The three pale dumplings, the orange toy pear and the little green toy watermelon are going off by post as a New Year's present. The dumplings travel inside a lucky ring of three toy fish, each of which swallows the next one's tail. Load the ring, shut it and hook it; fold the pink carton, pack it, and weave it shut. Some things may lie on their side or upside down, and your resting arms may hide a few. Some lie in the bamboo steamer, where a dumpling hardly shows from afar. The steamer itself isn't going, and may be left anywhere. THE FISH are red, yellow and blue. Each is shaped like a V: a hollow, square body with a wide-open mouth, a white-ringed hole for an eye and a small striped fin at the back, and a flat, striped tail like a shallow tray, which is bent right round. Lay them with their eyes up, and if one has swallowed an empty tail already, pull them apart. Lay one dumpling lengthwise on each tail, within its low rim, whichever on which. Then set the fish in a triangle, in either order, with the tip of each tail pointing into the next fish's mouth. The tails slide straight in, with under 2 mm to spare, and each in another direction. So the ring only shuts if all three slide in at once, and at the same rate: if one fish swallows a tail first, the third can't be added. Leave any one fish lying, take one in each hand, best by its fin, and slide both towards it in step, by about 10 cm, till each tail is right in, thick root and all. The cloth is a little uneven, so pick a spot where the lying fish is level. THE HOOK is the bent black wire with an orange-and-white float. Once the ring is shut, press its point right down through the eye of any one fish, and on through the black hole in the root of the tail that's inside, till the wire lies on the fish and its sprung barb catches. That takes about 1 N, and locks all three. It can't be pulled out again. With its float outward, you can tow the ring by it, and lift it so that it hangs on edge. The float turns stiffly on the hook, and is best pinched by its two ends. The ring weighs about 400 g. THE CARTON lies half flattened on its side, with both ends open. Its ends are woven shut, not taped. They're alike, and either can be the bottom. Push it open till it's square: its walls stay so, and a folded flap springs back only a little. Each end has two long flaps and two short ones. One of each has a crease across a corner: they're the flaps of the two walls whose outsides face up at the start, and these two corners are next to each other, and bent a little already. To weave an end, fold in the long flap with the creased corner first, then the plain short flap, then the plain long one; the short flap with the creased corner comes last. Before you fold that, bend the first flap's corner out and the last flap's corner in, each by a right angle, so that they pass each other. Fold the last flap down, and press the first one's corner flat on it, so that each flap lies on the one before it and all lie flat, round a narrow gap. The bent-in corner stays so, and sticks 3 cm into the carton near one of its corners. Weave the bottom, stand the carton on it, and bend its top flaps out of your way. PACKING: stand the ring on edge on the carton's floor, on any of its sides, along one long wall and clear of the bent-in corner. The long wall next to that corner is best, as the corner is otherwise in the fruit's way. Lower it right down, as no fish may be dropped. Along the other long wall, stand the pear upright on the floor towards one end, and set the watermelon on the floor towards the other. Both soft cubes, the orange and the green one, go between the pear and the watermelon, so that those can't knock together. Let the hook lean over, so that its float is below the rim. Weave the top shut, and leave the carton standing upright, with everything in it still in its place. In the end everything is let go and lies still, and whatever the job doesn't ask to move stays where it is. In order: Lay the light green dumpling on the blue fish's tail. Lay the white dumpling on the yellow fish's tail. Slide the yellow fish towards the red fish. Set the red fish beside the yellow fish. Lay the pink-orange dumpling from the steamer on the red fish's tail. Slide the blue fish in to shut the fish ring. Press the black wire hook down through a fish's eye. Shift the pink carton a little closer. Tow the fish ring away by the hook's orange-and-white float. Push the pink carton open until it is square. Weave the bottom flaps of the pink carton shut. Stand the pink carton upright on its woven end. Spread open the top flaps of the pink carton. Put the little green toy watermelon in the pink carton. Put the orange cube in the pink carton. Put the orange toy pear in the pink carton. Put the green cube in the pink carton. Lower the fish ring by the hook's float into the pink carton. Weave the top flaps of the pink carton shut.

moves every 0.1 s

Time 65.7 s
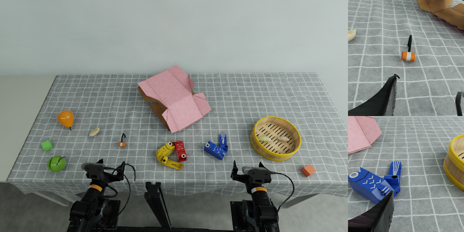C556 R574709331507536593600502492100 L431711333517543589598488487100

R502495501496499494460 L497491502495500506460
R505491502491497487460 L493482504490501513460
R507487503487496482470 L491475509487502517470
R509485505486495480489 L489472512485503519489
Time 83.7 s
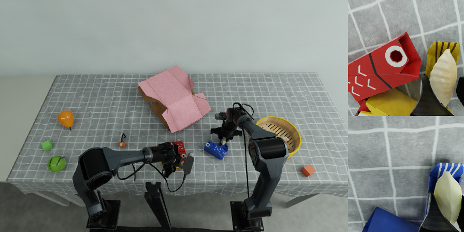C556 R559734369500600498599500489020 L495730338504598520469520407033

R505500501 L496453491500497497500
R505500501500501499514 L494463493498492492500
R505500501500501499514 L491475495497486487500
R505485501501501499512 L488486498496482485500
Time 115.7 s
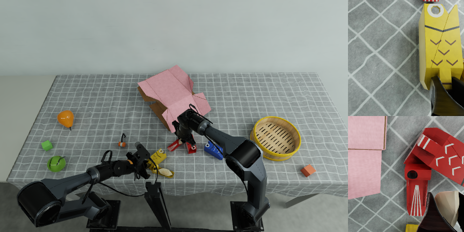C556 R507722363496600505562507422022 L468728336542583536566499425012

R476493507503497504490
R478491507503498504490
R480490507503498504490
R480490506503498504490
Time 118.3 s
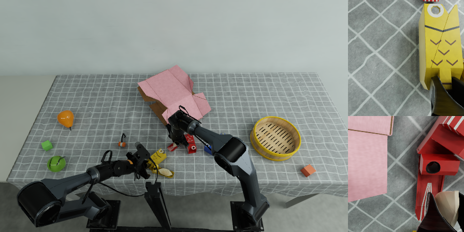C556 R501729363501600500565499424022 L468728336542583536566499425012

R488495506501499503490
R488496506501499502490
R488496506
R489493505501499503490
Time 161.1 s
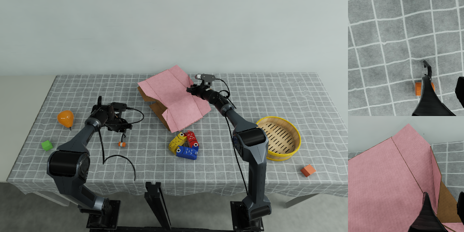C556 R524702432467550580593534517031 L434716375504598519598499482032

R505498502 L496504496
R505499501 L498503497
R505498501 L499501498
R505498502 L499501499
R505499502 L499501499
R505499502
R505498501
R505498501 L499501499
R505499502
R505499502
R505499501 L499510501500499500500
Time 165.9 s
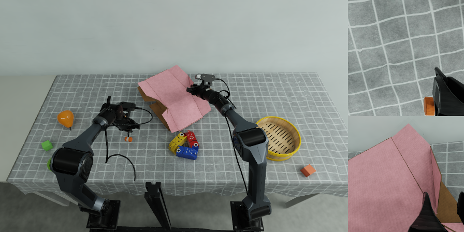C556 R524702432467550580593534517031 L445716375507598518597497478005

R505499501 L535489495499504501495
R505498502 L542490493499505501495
R505499502 L533493495499503501495
R505499501 L533493493499503501495
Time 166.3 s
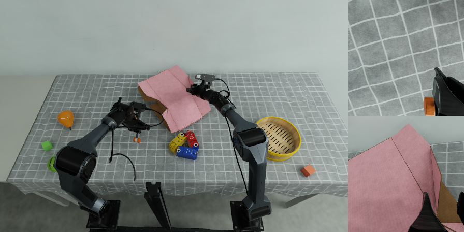C556 R524702432467550580593534517031 L456714372507598516596498472005

R505498501 L535492491500503501495
R505499501 L540491488500504501495
R505499502 L532492490500503501495
R505499502 L531492489500503501495
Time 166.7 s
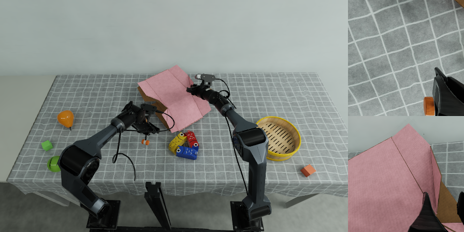C556 R524702432467550580593534517031 L467712368507599516595499467005

R505499501 L533492486500503501495
R505499501 L538491483500504501495
R505499502 L531492486
R505499502 L531494486500502501495
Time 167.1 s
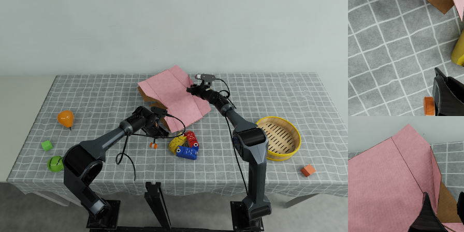C556 R524702432467550580593534517031 L478711363507599515593499463005

R505499501 L533495484500502501495
R505499501 L537496481501503501495
R505499502 L530496485501503501495
R505499502 L527497486501502501495
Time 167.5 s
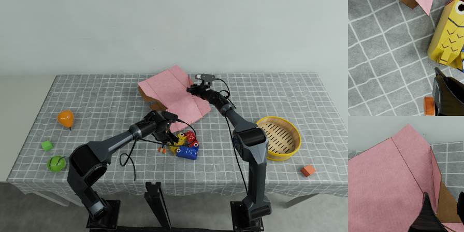C556 R524702432467550580593534517031 L488711357507599515591500459005

R505498501 L525498488501502501495
R505499501 L525499488
R505499502 L522499489501502501495
R505499502 L518498491
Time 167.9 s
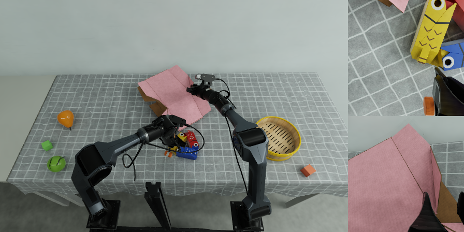C556 R524702432467550580593534517031 L496712352506599515590501456005

R505498501 L515498493
R505499501 L512497495501500500495
R505499501 L509499497
R505499502 L506501498
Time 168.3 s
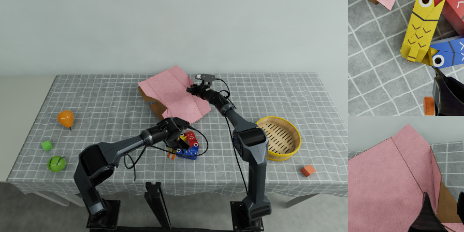C556 R524702432467550580593534517031 L499713350506599515589501455005

R505499502 L506503499
R505499501 L506504499502500500495
R505499501 L506504499
R505499502 L504503499
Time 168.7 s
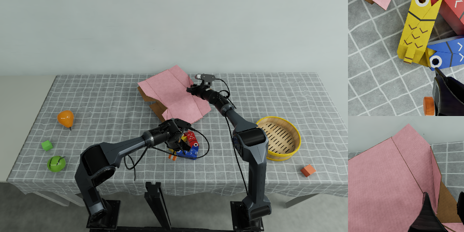C556 R524702432467550580593534517031 L500714350506599515589502455005

R505498502 L502501500
R505499501
R505499501
R505499502 L502499501
R505499502 L502499501
R505499501
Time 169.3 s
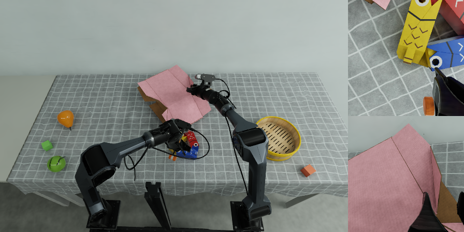C556 R524702432467550580593534517031 L500715350506599516589502455005

R505499501 L502499500
R505499502 L502499500
R505499502
R505499501
R505499501
R505499501
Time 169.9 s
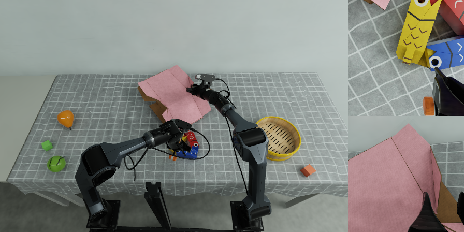C556 R524702432467550580593534517031 L500715349506599516589502455005

R505499502 L502501502
R505499501 L502503503
R505499501 L503504504
R505499502 L504504505
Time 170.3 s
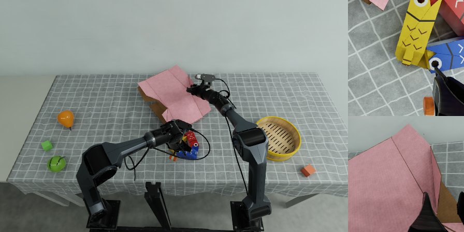C556 R524702432467550580593534517031 L501716350505599516589502455005

R505499501 L503502504
R505499501 L502499503
R505498502 L501497503
R505498502 L501497503
R505499501 L501497503
R505499501 L501497503
R505498501 L501497503
R505499502 L501497503
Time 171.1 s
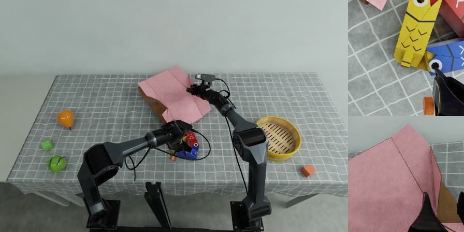C556 R524702432467550580593534517031 L501717350505599516589502455005

R505499502 L501497503
R505498501 L500498502
R505499501
R505499502
R505499502
R505499501
R505499501 L499502501
R505498502 L499504501
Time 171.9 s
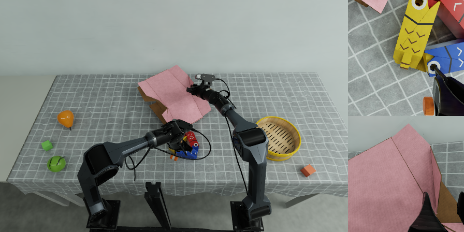C556 R524702432467550580593534517031 L502717350506598516589502455005

R505499502 L499506501
R505499501 L498508500
R505499501 L497511499
R505499501 L497513498
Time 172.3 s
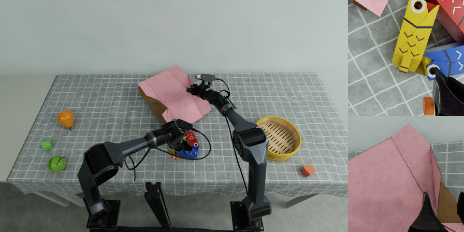C556 R524702432467550580593534517031 L502718351507598517589501455005

R505499501 L497515498
R505499502 L497516498
R505499501 L496518497
R504499501 L496521497
